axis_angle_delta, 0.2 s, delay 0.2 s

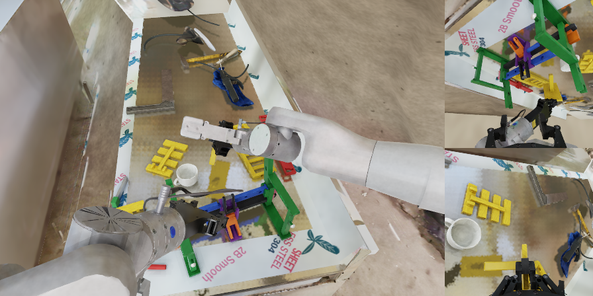R 653 13 163, 72 38 -58, 69 -31 65, 10. L 378 63 255, 55 -41 -73, 56 83 -4, 47. Camera 121 71 694, 68 -10 -73, -15 -99 0

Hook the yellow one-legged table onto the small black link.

right position: -6.0 -5.2 5.1; rotation: -0.17 -0.46 0.87 14.5; gripper: 0.0
left position: 0.0 0.0 0.0; rotation: 0.20 0.51 0.84 0.1; gripper: 4.8
